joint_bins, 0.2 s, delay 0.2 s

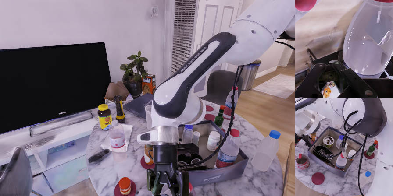R joints 0 41 35 -111 37 128 -83, 388 447 161, -53 58 -62, -81 -12 58, 66. Camera 280 617 600, 63 -63 -46, -71 -70 -2

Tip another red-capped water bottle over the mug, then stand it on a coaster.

136 119 123 125 111 124 155 74
